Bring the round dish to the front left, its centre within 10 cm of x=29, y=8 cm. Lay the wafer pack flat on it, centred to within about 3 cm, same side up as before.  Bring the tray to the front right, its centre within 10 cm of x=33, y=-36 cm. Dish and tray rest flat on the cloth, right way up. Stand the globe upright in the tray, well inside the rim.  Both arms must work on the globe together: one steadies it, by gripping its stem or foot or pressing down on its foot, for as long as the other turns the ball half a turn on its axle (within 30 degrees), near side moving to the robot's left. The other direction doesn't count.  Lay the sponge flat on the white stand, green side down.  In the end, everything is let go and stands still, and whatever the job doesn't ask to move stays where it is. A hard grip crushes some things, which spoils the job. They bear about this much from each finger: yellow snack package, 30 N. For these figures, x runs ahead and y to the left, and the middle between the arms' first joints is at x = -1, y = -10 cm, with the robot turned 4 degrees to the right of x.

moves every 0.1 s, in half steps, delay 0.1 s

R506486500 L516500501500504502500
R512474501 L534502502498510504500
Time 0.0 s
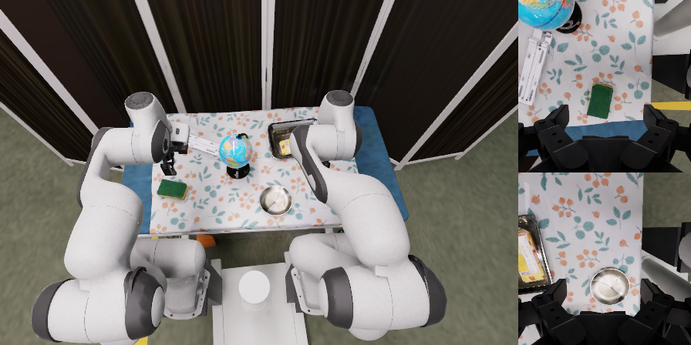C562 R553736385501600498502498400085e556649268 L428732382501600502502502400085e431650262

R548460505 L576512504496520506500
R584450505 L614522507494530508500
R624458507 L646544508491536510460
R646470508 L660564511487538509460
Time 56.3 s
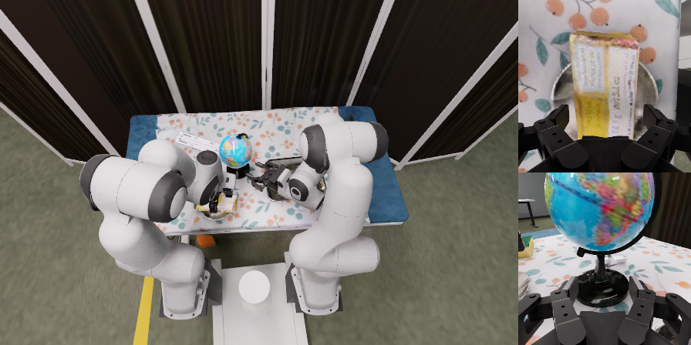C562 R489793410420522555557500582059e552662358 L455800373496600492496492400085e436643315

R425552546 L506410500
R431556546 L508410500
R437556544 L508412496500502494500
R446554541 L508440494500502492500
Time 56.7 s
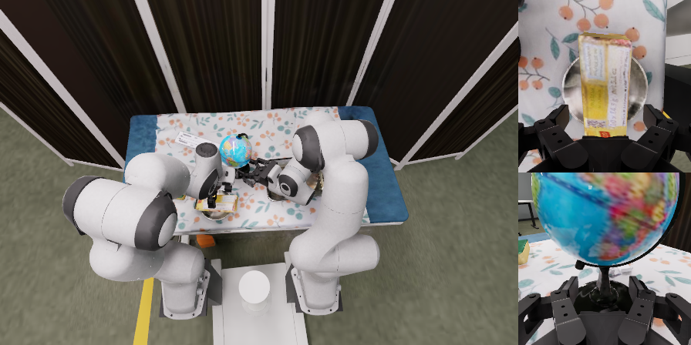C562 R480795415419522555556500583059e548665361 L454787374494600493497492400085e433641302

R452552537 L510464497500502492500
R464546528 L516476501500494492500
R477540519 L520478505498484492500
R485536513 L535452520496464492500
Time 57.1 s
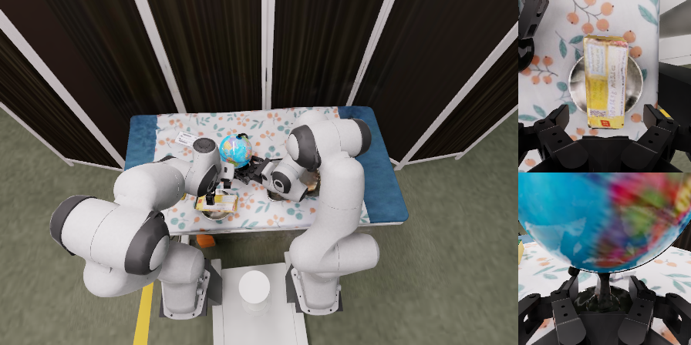C562 R475797419419522554556500583059e546668363 L455781374495600494498494400085e432641293

R489534509 L550422539498444492500
R489534509496500496460 L573400560498430492460
R489532509496500496460 L588388573501424490460
R490530507498498496460 L598392576499422490460
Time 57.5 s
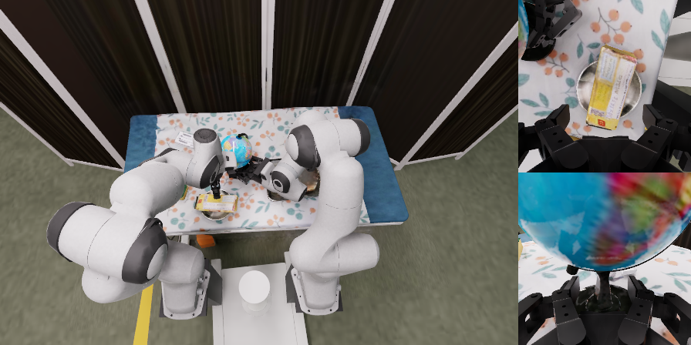C562 R475798419419523554556501583049e546668364 L460772378498600493525494403077e431641290

R492522506500498498460 L600402576497420490460
R496514504500498498475 L604412574493418490460
R500512498500500498481 L608420576491418487460
R502512496500500498481 L618430577489418487471
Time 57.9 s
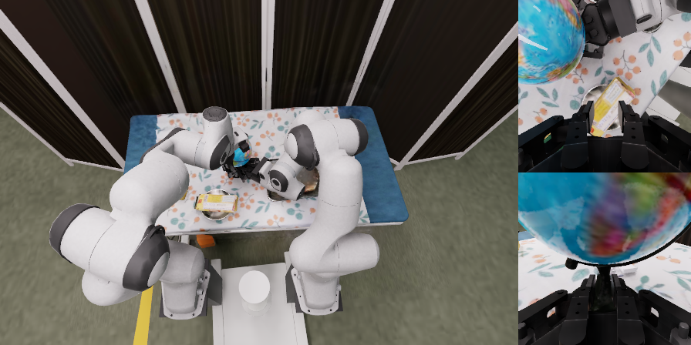C562 R473800421419523554556501583019e546670366 L474753388503600497566496425015e433642289

R502512494500500498481 L626438579487420487485
R502492494 L634446578483420485500
R502472494 L640450576483420485500
R523454489500494498490 L644456572481420483500
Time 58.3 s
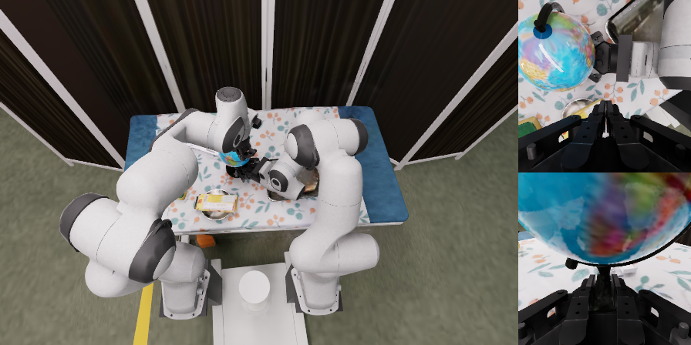C562 R473800421419523554556501583019e546670365 L490742397507600498591493459002e436641295

R543436484500490498490 L648458569479420483500
R584432475500480498490 L653464563479422483499
R622428467502472500490 L657466559477422483499
R653434461502468500490 L661474553477422483499
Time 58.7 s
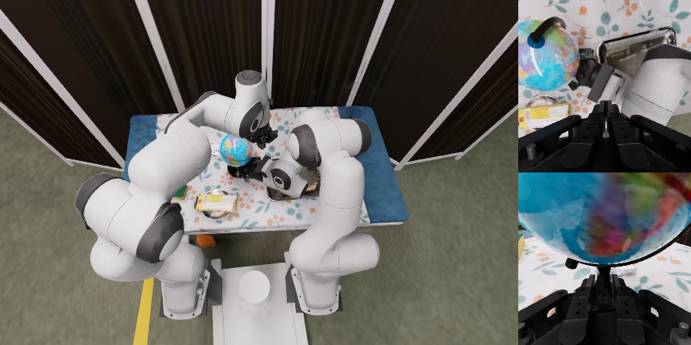C562 R479798419415525547549500587019e549668363 L508734404512599499599488501002e440642305

R665440456502470502490 L664480548475422485499
R657442449500470506490 L666494540475424485499
R645446444500468508490 L666506536475424487499
R637450444500466508490 L650526531477430489499
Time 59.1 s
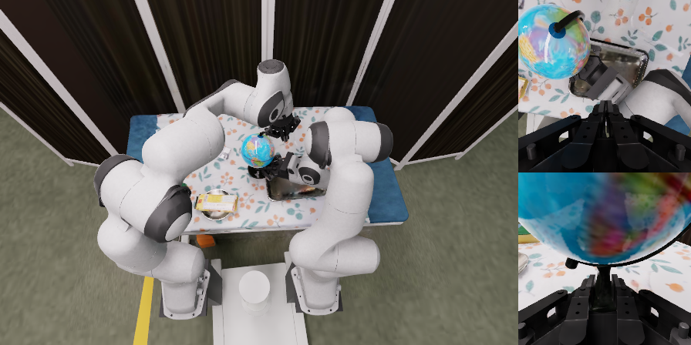C562 R501796416410527535537499593019e558664361 L527730407519598497591484538002e443644315

R633454446500466508490 L637540528479436491499
R633458454500466506490 L607544528482454491499
R635464458500466506490 L582542529486466491499
R618482461498468508490 L554530529492482492499
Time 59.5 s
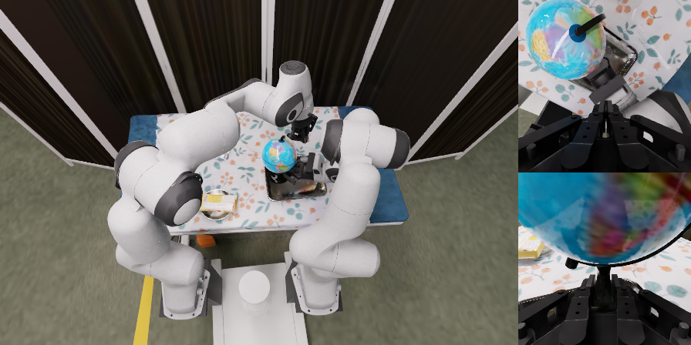C562 R522794410406527521521499598019e568665360 L543733406522598495574487566002e447647324

R602500464496470508490 L536520530496490492499
R562518472495478510490 L526512528498496494499
R527528478495486510490 L525510523498498494499
R503524480495490510490 L523510523498500494499
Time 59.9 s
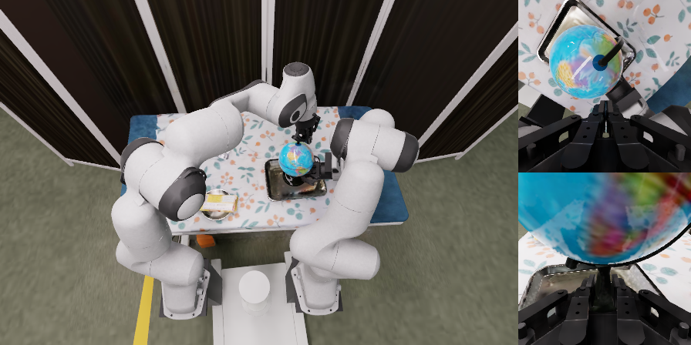C562 R538798408405528510511499599019e574668361 L546734407523597495569488571002e449649328

R495514478497490510490 L523512521
R497506480500490508490 L521512519
R501514478500492504490 L517512515
R501514478500492502490 L512508509
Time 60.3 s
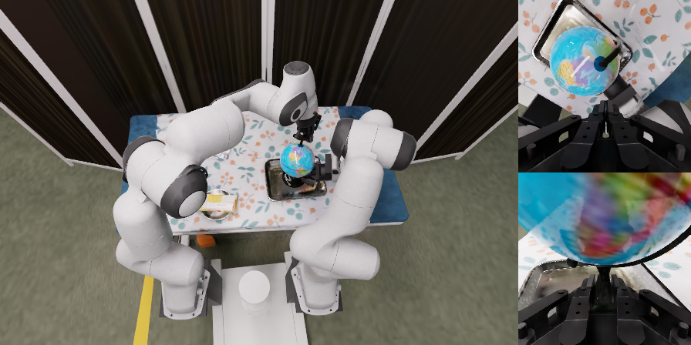C562 R537800408403525509509500600018e575672364 L548736410525597494569487571002e449650330

R503514476500492502490 L506502502
R503514476500492500490 L502496498
R505514476500494500490 L498492496
R505514476500494500490 L496492496
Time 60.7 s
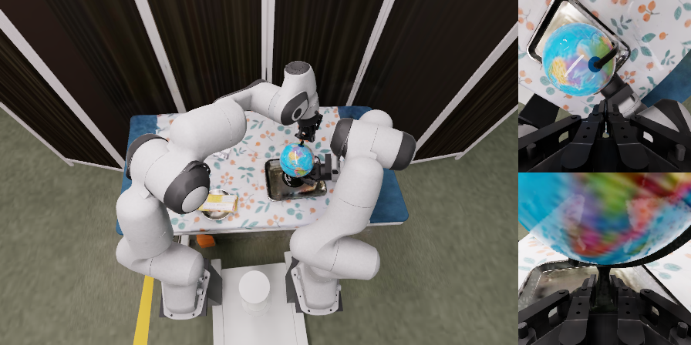C562 R537800408403524509509500600017e575673365 L549737410526596493569487571002e450651332

R505514476500494500490 L492496498
R505514476500494500490 L492498498
R505514476500494500490 L492498496
R505514476500494500490 L492498496
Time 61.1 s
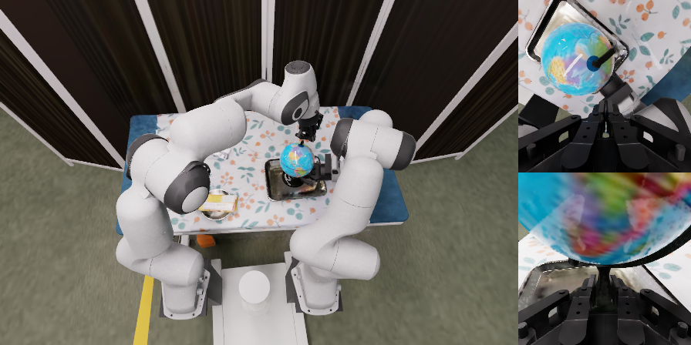C562 R537800408403524509509500600017e575673365 L549736411526596494569486571002e450651332

R505514476500494500490 L492498496
R505514476500494500490 L492498496
R505514476500494500490 L492498496
R505514476500494500490 L492500494
R505514476500494500490 L494502494
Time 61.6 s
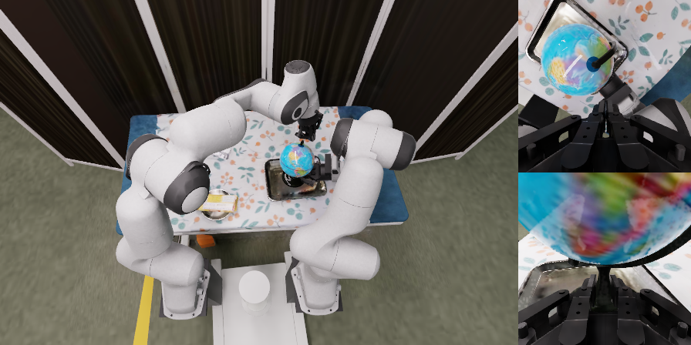C562 R537800408403524509509500600017e575673365 L549735411526596494569486571002e450650331

R505514476500494500490 L494502494
R505514476500494500490 L496502494
R505514476500494500490 L496502496
R505514476500494500490
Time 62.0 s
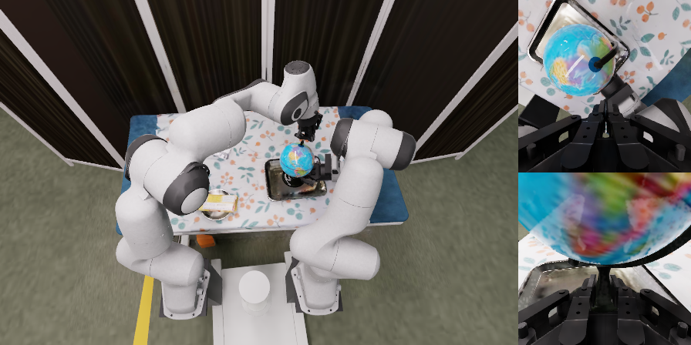C562 R537800408403524509509500600017e575673365 L549736410525597494569486571002e450650331

R505514476500494500490
R505514476500494500490
R505514476500494500490
R505514476500494500490
R505514476500494500490 L508522498500502500499
R505514476500494500490 L516548499500504500499
R505514476500494500490 L524570497502506498499
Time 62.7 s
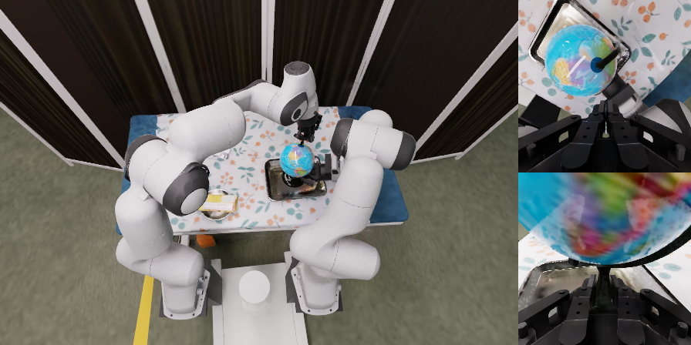C562 R537800408403524509509500600017e575673365 L548737409524597493570487570002e450650331

R505514476500494500490 L534586502502506498499
R505514476500494500490 L534582506502506496499
R505514476500494500490 L529570510504504498499
R505514476498494500490 L521554513
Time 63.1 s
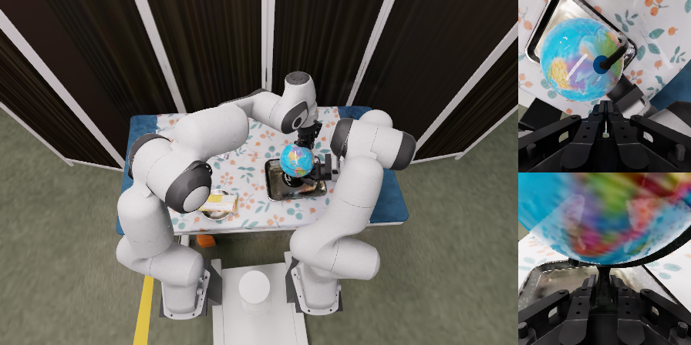C562 R537800408403524509509500600017e575673365 L549746407525597492571487569002e451651333

R505514476498494500490 L515540515
R505514476498494500490 L513534515
R505514476498494500490 L513532515
R505514476498494500490 L513534515
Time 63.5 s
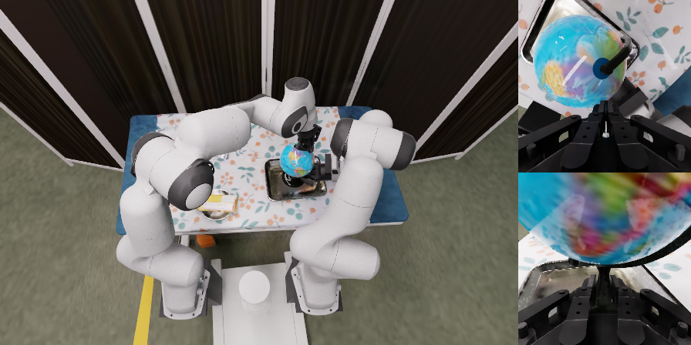C562 R537800408403524509509500600017e575673365 L550750407525596492572487569002e452652334

R505514476498494500490 L513536515
R505514476498494500490 L515532515
R505514476498494500490 L515526515
R505514476498494500490 L515524515
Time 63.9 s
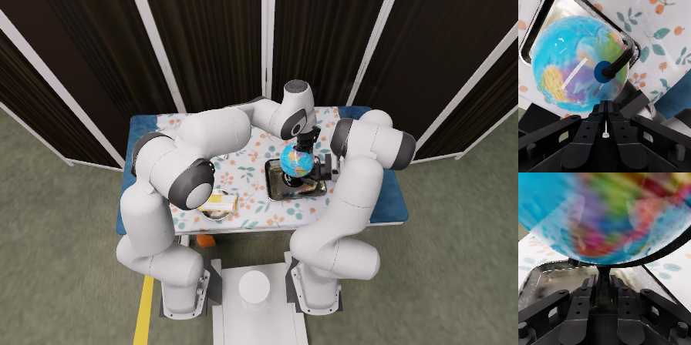C562 R537800408403524509509500600017e575673365 L549752407525596492571487569002e452653334

R505514476498494500490 L513522513
R505514476498494500490 L513522513
R505514476498494500490 L513522513
R505514476498494500490 L506518504510530499499
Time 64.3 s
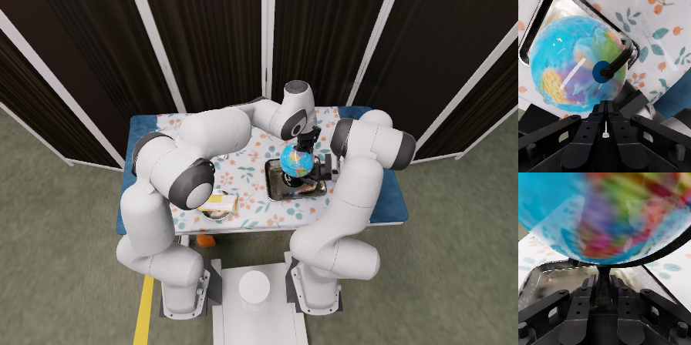C562 R537800408403524509509500600017e575673365 L550753408525596493572486568002e452653335

R505514476498494500490 L496514492514558497499
R505514476498494500490 L487510485518574497499
R505514476498494500490 L481506481518576497499
R505514476498494500490 L471504476520578497499
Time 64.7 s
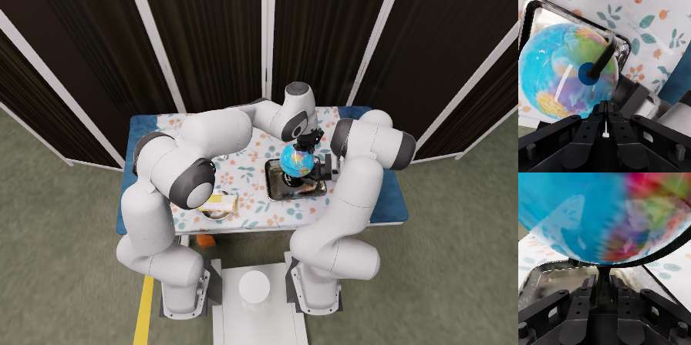C562 R537800408403524509509500600017e575673365 L551753407526596494587479545002e452653335

R505514476498494500490 L463500474520578497499
R505514476498494500490 L455500473520578497499
R505514476498494500490 L449498475520578497499
R505514476498494500490 L445500479520576497499
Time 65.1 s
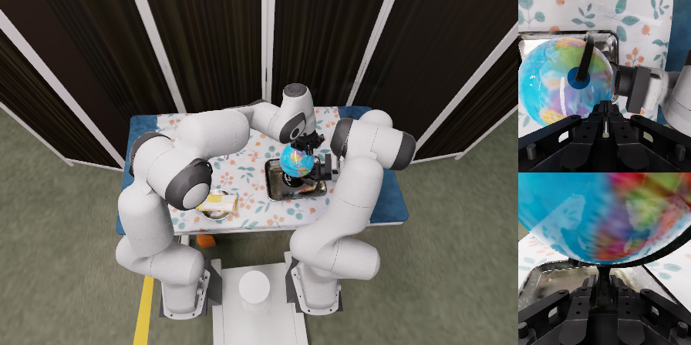C562 R537800408403524509509500600017e575673365 L549753405526596494597474503002e450652334

R505514476498494500490 L443500483518574497499
R505514476498494500490 L443502489516566497499
R505514476498494500490 L442504493516560497499
R505514476498494500490 L444508497516560497499
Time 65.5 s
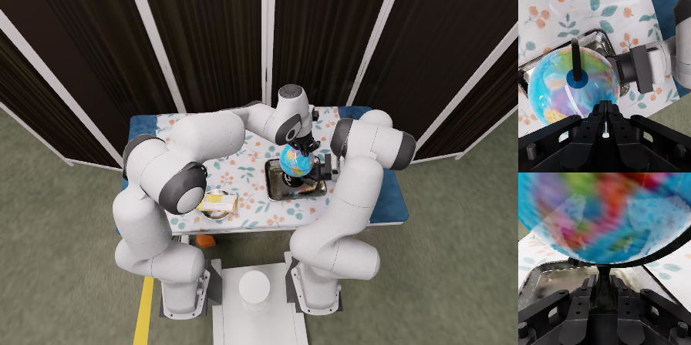C562 R537800408403524509509500600017e575673365 L545752404525597494589474463002e448650331

R505514476498494500490 L444510501516562497499
R505514476498494500490 L444512507516564497499
R505514476498494500490 L445514511514564495499
R506514474498494500490 L449518513512560495499
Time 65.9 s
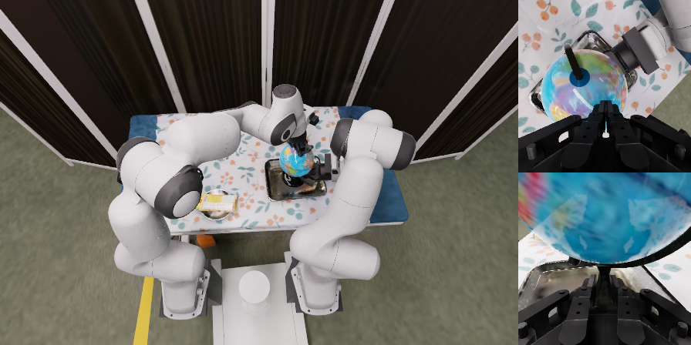C562 R537799408403524509509500600017e575673365 L539751404525597495567479429002e446648328

R506514474498494500490 L455520513512556495499
R506514474498494500490 L461522514512556495499
R506514474498494500490 L471520510512558495499
R506514474498494500490 L481518509512562495499
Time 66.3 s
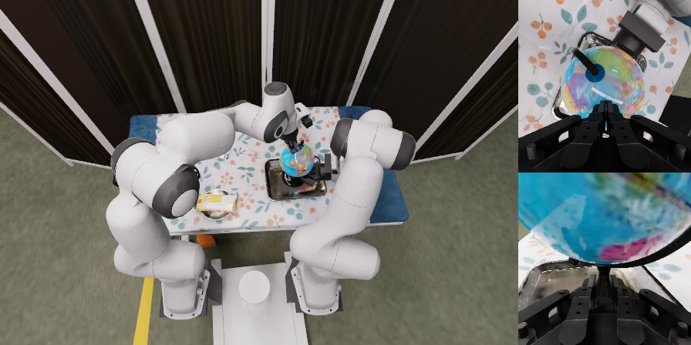C562 R537800408403524509509500600017e575673365 L533752408524597495545485412002e444648328

R506512474498494500490 L487516509512562495499
R506512474498494500490 L491516512510560495499
R506512474498494500490 L493516514510556495499
R506512474498494500490 L497516518510558495499
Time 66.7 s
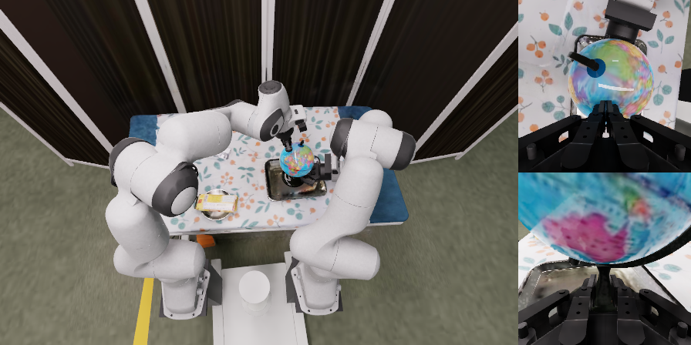C562 R537800408403524509509499600017e575673365 L529753410524597496515492401002e443648328

R506512474498494500490 L499516522510560495499
R506512474498494500490 L504518526512562495499
R506512474498494500490 L508518531512564495499
R506512474498494500490 L514516533510562495499
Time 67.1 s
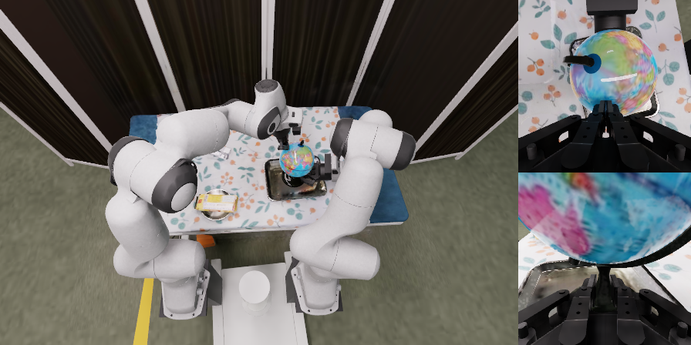C562 R537800408403524509509499600017e575673365 L527755413524597496484500401002e442648330

R506512474498494500490 L518516531510560495499
R506512474498494500490 L522516531510562495499
R506512474498494500490 L526514532510566495499
R506512474498494500490 L525512521506548494499
